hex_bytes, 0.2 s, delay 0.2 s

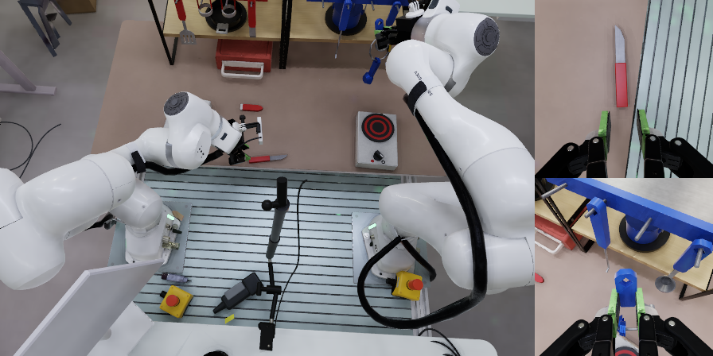R 322 802 742, -32 65 69, 89 -4 45, 21. L -62 1053 495, 44 90 6, 12 0 -99, 34. Camera 1130, 1 93 36, 100 -1 0

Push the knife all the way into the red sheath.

8507CC85873692D8A5FFF8048007FC8008008009F8
